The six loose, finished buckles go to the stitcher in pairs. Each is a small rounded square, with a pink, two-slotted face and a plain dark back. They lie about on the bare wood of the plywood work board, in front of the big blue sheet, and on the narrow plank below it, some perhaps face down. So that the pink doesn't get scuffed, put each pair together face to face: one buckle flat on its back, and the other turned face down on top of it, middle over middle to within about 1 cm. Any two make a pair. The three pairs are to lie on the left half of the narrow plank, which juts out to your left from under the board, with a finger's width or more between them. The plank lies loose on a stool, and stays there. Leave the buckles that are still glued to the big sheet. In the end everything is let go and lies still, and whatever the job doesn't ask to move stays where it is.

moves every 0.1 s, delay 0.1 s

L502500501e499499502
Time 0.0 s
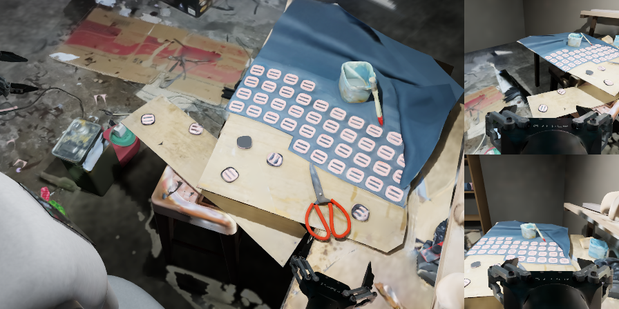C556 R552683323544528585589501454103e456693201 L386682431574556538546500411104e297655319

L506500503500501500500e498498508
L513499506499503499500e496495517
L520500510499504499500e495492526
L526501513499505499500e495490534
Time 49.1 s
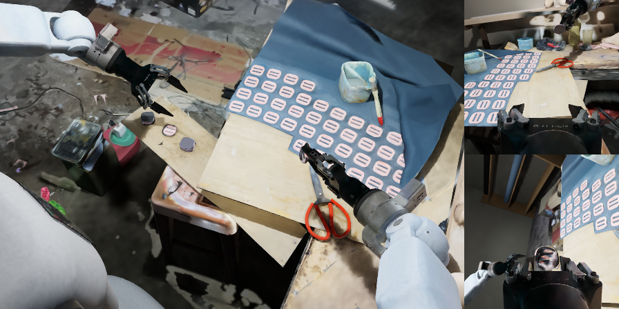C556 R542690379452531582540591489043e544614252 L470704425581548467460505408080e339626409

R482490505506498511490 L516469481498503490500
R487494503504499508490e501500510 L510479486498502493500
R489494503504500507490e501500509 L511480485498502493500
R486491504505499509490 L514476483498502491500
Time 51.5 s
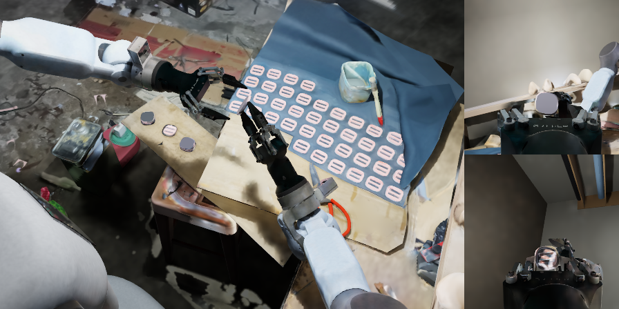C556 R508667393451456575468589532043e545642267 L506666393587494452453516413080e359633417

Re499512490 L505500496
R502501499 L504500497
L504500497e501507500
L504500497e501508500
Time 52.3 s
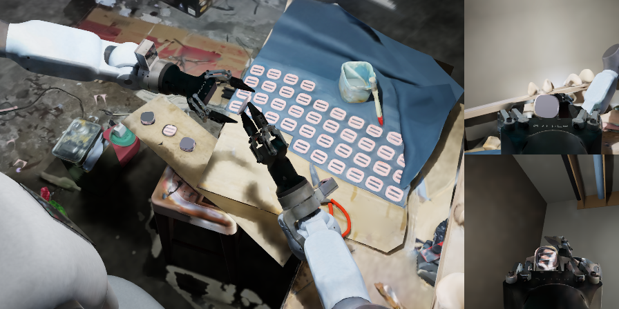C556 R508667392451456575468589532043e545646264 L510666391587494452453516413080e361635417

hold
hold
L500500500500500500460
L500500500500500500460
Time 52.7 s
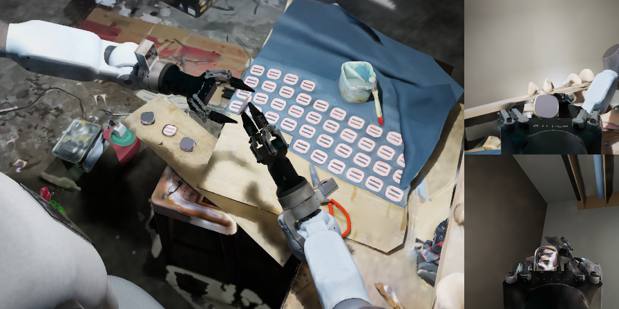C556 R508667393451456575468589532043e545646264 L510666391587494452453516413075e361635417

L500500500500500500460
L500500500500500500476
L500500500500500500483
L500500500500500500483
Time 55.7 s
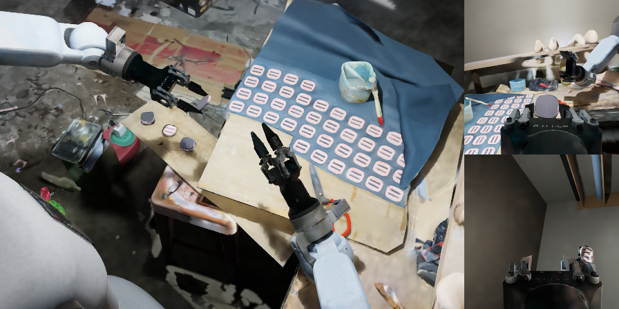C556 R514673383451456575468589532058e544649257 L486686409588525460456509411044e342631410

L484523517502498509490
L481527520502497510490
L488517514502498506490
L489518513502498506490
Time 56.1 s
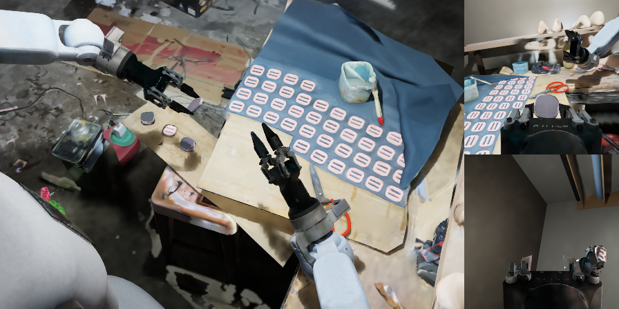C556 R514673383451456575468589532058e544649257 L480695416585537463458507410044e340630410

L486524517502498509490
L483528520502498510490
L488519515502498506490
L489520513502498506490
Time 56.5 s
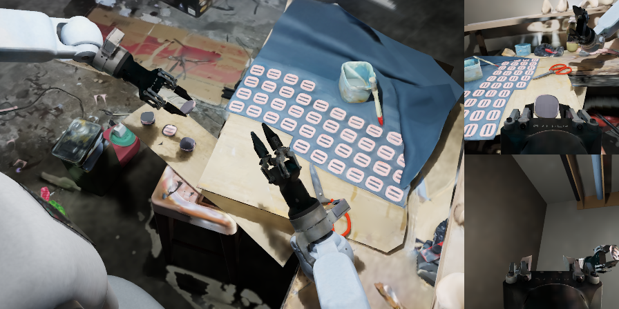C556 R514673383451456575468589532058e544649257 L475705422581548467459505409044e340630410

L487525515502498509490
L485529519502497510490
L490519513502498506490
L489521513502498507490
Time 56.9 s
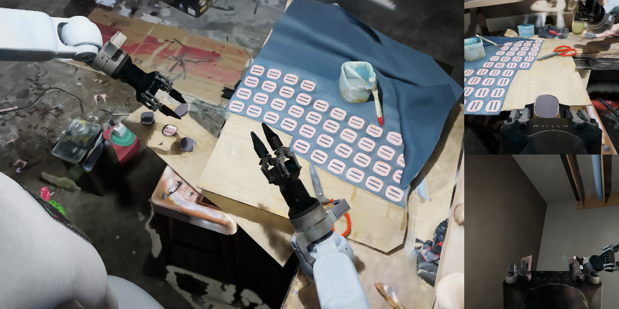C556 R514673383451456575468589532058e544649257 L470714427577557470462504408044e342630410

L487527515502498509490
L486530518502498510490
L490522513501498507490
L490523511501498507490
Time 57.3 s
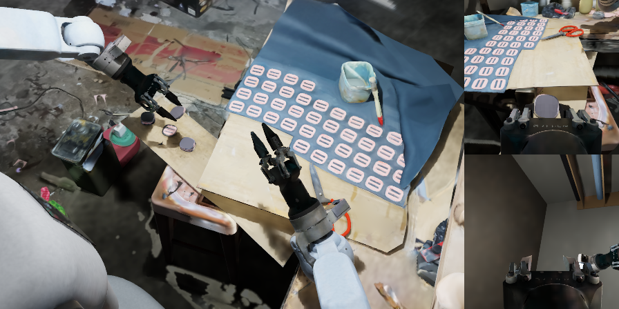C556 R514673383451456575468589532058e544649257 L465724434570567474464502407044e345630412

Re499504497 L487529514502498509490
Re499504497 L485532516503497510490
L489522511502498506490
L490522510501498506490
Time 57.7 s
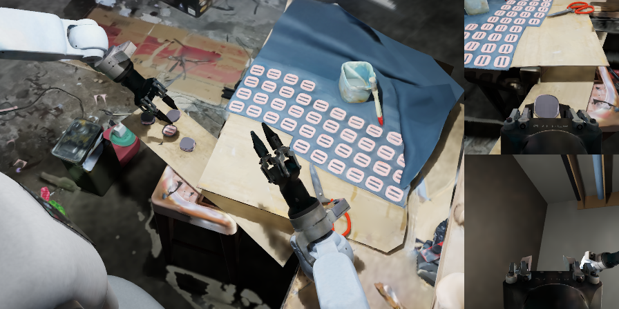C556 R514673383451456575468589532058e544650257 L461734439563574478466501406044e348630413

L489529513502498509490
L488532513502498509490e519500507
L491522509501498506490
L493518508501499505490
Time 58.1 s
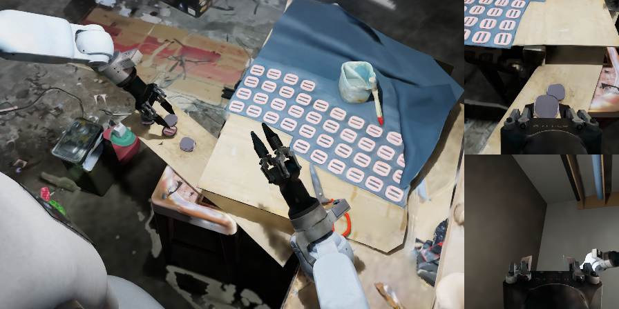C556 R514673383451456575468589532058e544650257 L457745443555582482469500405044e354631415

L497516507501499504490
L496517504501499504490
L495516503501499504490
L496512503
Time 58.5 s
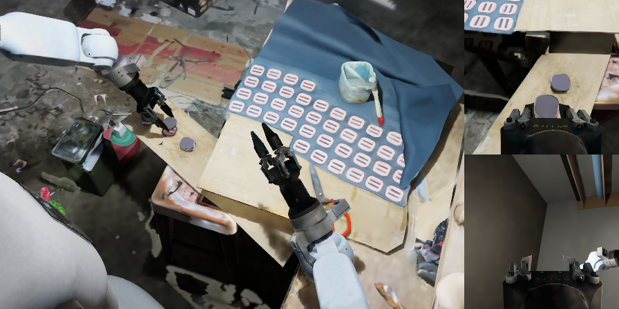C556 R514673383451456575468589532058e544650256 L456751445551585484470500405044e357632416

L497510502500499502490
L497509502
L498507501500500502490
L498506501
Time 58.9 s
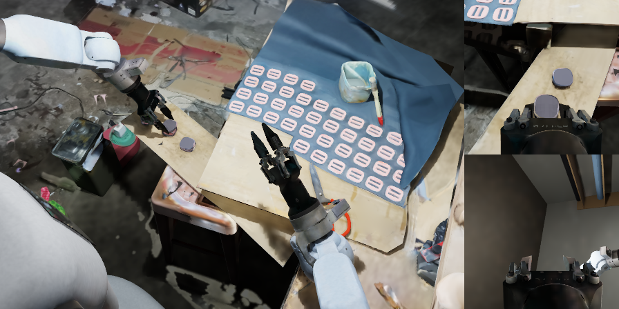C556 R514673383451456575468589532058e544650256 L455754446549586484471500404044e359633417

L498506501
L497507501500499501490
L498506501
L499503500
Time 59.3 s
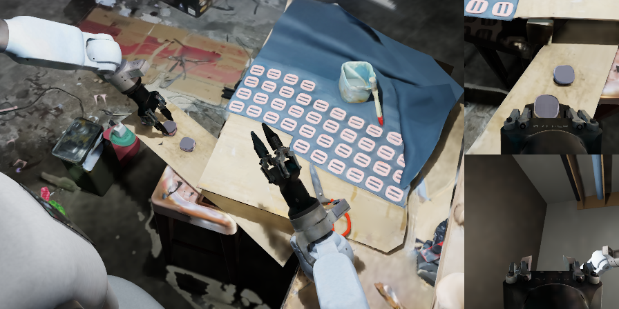C556 R514673383451456575468589532058e544650256 L455756446548586485471499404044e360633417

hold
hold
hold
L499501500500500501514
L499501501500500501514
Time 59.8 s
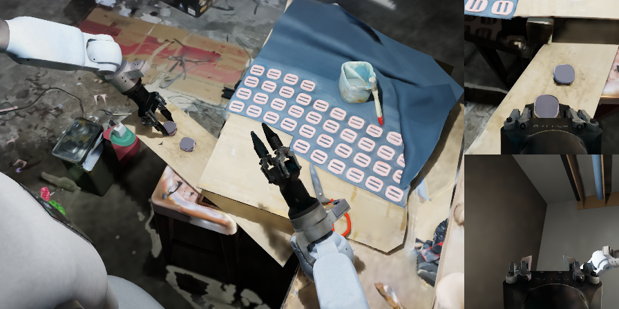C556 R514673383451456575468589532058e544650256 L455756446548587485471499404046e360634417

L500500501501500500512
hold
hold
hold
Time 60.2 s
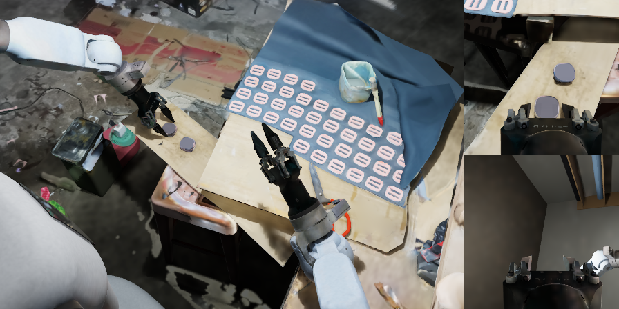C556 R514673383451456575468589532058e544650256 L455756446548587485471500404058e360633417

hold
L500490500
L500480500
L495461502
L490448503
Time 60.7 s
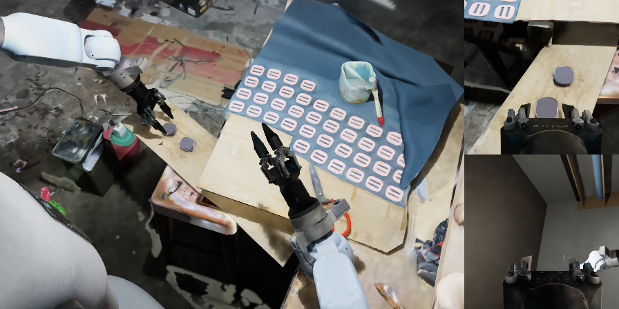C556 R514673383451456575468589532058e544650256 L453749446547587485471499404058e356630416

L490445505
L491449503
L496471501
L500491501
